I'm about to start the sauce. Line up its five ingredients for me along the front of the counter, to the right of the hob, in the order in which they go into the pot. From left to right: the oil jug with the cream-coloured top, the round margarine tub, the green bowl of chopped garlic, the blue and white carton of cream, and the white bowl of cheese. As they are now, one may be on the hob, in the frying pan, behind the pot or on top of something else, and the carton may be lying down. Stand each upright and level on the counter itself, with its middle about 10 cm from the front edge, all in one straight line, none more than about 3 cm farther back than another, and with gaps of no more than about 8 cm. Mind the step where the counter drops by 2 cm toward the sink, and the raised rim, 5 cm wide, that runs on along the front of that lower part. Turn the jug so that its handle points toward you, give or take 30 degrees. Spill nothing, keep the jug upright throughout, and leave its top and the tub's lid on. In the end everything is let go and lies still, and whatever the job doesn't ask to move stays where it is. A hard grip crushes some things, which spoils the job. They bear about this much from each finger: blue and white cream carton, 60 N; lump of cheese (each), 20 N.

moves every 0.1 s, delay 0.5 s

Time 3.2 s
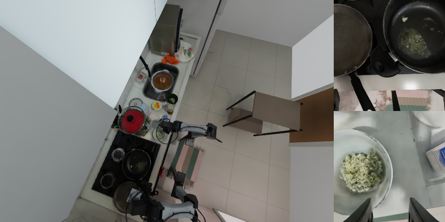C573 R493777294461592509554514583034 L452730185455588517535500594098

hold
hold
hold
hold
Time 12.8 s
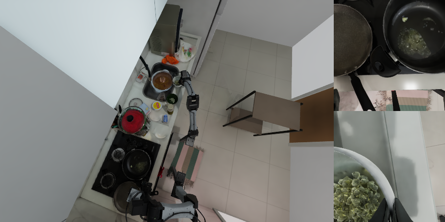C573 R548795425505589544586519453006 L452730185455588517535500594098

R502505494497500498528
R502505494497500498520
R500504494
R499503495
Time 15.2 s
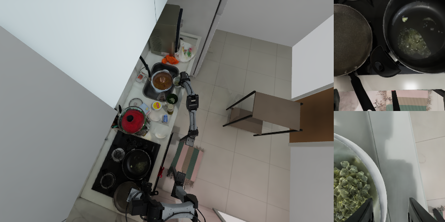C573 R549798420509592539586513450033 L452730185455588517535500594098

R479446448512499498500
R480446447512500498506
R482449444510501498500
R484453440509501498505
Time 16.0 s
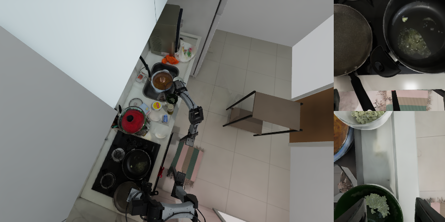C573 R532771383508589545592510463047 L452730185455588517535500594098

R489476433508504497500
R487489434508503497507
R486499436509502498505
R483517445509501498507
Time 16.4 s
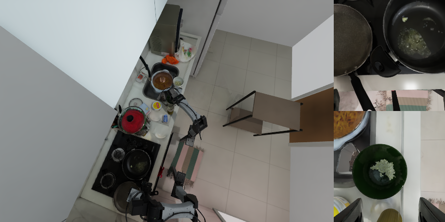C573 R521759363506586551595511470053 L452730185455588517535500594098

R481529453509500499505
R480541465509499499507
R475550475509498500500
R477549485508498499505
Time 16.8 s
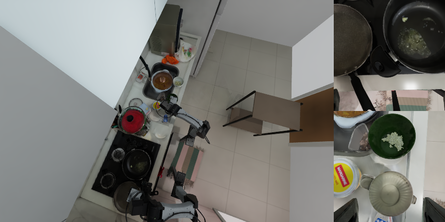C573 R509754340504583556597510479062 L452730185455588517535500594098

R480542489507498499500
R486520498506500502500
R490506503506502504500
R494497507505503505500
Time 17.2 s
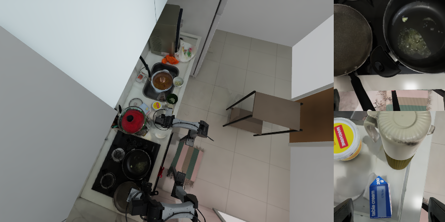C573 R502766321504581559599503489071 L452730185455588517535500594098

R497496507505503504500
R498497506505502503500
R499497506504502502500
R500497505504502502500
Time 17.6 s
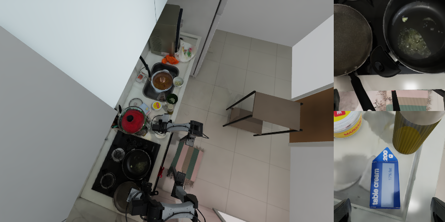C573 R497780315506579560600497494074 L452730185455588517535500594098

R500498504
R500499503
hold
hold
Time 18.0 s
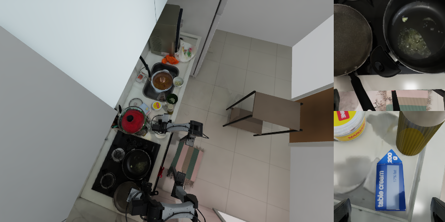C573 R496780316504578562600500493074 L452730185455588517535500594098

hold
hold
R498511504499498501500
R494522508500497502500
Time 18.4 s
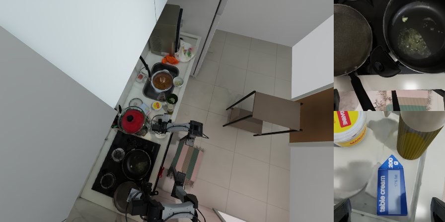C573 R496779317504576564600502492074 L452730185455588517535500594098

R494531510500497502500
R492534512
R495534511499498500500
R498533509499499499500
R497521506
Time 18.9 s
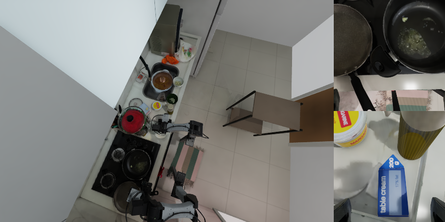C573 R496781317504576565600502492074 L452730185455588517535500594098

R495511504
R494503502
R496502502
R498502501
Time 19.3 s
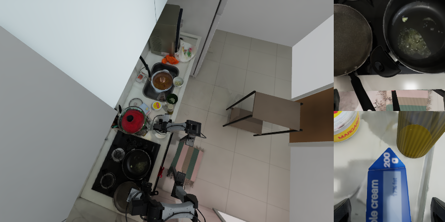C573 R497792320504576565600502492074 L452730185455588517535500594098

R499502501499498498500
R499502501
R499502500
R499501500499499500493
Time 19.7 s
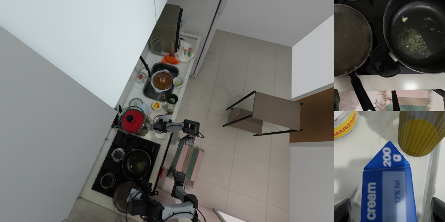C573 R497796321504576565600503491074 L452730185455588517535500594098

R498500499499499501493
R498500499499500501486
R499500499499500501486
R500500499499500501486
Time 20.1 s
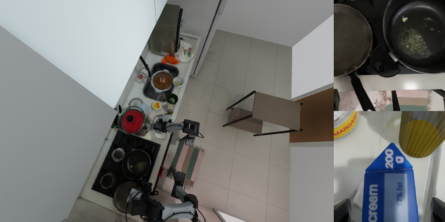C573 R497796322504576565600501492074 L452730185455588517535500594098

R500500499499500500486
R500500499499500500486
R500500499499500500486
R500499500500500500486
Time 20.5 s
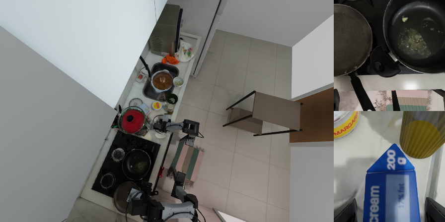C573 R497796322504576565600501493060 L452730185455588517535500594098

R500499500500500500487
R500499500500500500488
R500499500500500500493
R500499500500500500493
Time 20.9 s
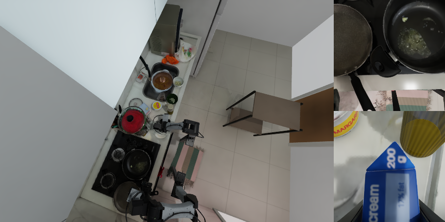C573 R497796322503576564600501493040 L452730185455588517535500594098

R502491499500500499493
R505482499499500498490
R503474499499500499490
R500465500501500501490
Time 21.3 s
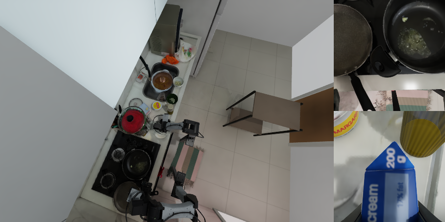C573 R497796322503576564600501493037 L452730185455588517535500594098

R498468502502500502490
R498475503503501502490
R501483503
R502487503
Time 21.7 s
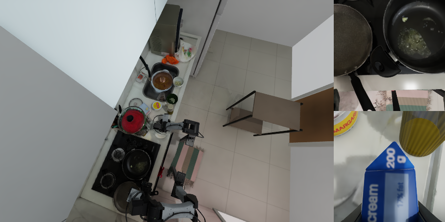C573 R497796321504577563600500493037 L452730185455588517535500594098

R500486503503500501490
R499486503503501502490
R499487503503501502490
R498489503503501502490
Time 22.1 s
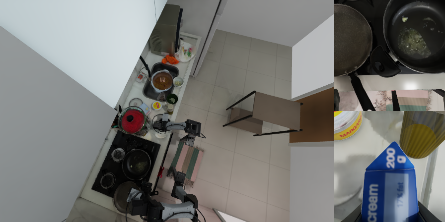C573 R496791321504578562600500493037 L452730185455588517535500594098

R500493503
R501497503
R501498502
R500498502
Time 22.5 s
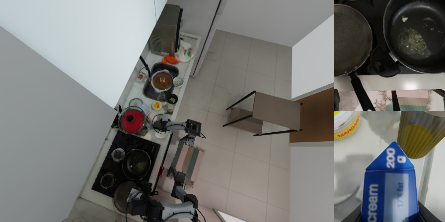C573 R497790321504578562600500493037 L452730185455588517535500594098

hold
hold
hold
hold
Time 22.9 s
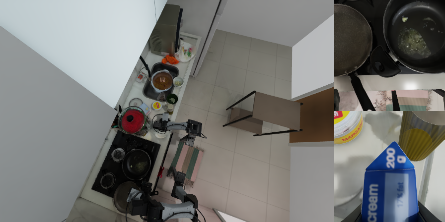C573 R497788321504578563600501493037 L452730185455588517535500594098

hold
R517494493500501499490
R534488486499503498490
R558480485499503496490
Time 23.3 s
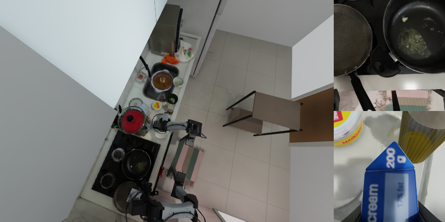C573 R497788321504577564600501493037 L452730185455588517535500594098

R575479486498501492490
R579479501498499489490
R576479515498498488490
R563483530498497489490
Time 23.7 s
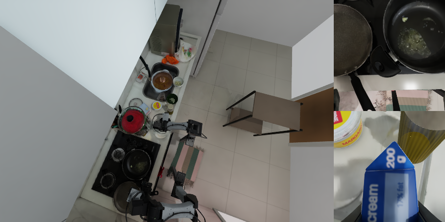C573 R499785321503577564600504491037 L452730185455588517535500594098

R550488535497495489490
R533493542496493490490
R518495547496492493490
R502493562497493499490
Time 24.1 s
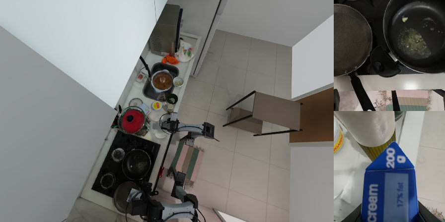C573 R519772321503576565599508487037 L452730185455588517535500594098

R490487576500494504490
R477487588502496506490
R469492592503496507490
R463498592504497507490
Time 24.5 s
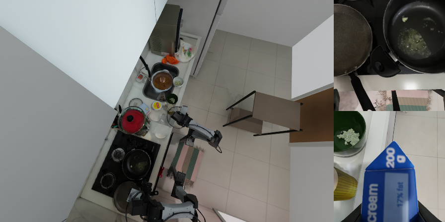C573 R538767332515575564598499478037 L452730185455588517535500594098

R462501592504498508490
R461506591504499507490
R461510589503499506490
R462511584504499506490
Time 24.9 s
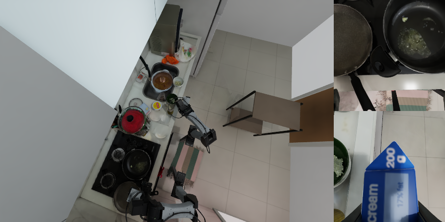C573 R544764351523577559595494471037 L452730185455588517535500594098

R464512580504499506490
R472522560503498506490
R479534543501498505490
R487533523499497504490
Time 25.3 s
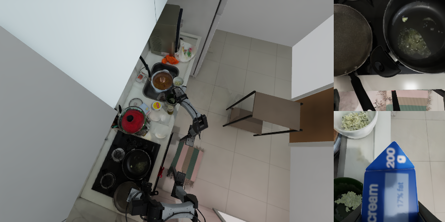C573 R537764378525578558594494467037 L452730185455588517535500594098

R487523519501497504490
R487511518504497506490
R487506517504497506490
R487507517504497506490
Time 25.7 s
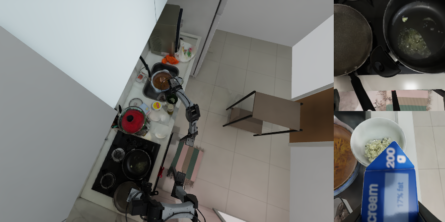C573 R530767399525576560593497465037 L452730185455588517535500594098

R487507516504497506490
R488507515504497506490
R490505512503497505490
R492511511504498504490
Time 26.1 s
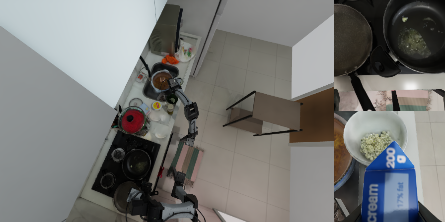C573 R530772400526578557593494464037 L452730185455588517535500594098

R494519510504498503490
R496531506503499501490
R499543501
R501548498
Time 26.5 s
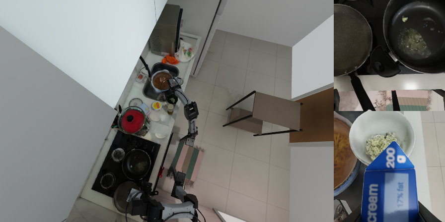C573 R528774402523578559594498465037 L452730185455588517535500594098

R501547497499499499490
R501536498499499499490
R501528498
R501521498
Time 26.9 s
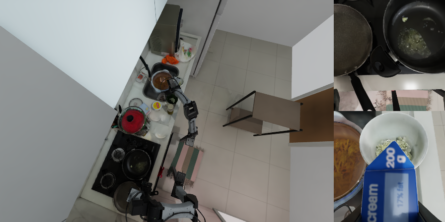C573 R526778406520575563594503466037 L452730185455588517535500594098

R503520495499500499490
R503517495
R503515494497500498490
R504511493498500498490
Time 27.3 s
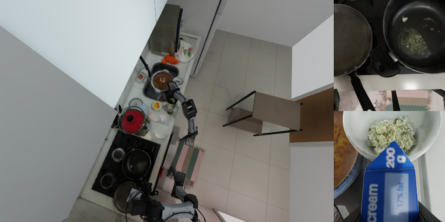C573 R526791405520577561594502466037 L452730185455588517535500594098

R504509493
R503509493498500498539
R504509493498500498539
R504508493497500498524
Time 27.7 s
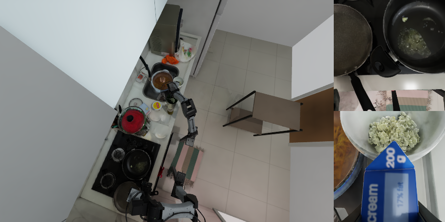C573 R526794406520576562594503466037 L452730185455588517535500594098

R504508492497500497500
R503505493497500498500
R503504494497500498500
R502502496
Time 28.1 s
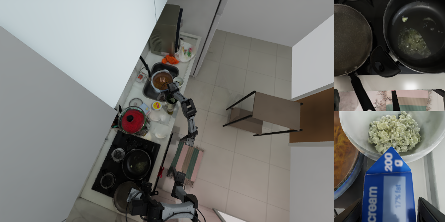C573 R526795406519576562594503466062 L452730185455588517535500594098

R502502496
R502501496
R502501497
R502501498
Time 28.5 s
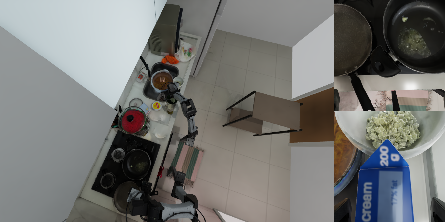C573 R526796405520576562594503466074 L452730185455588517535500594098

hold
hold
hold
hold
R499498501
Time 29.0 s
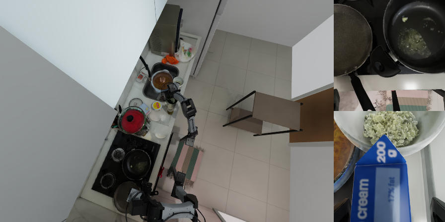C573 R526797405520577561594501467074 L452730185455588517535500594098

R499498501
R499498501
R499499501
R499498501
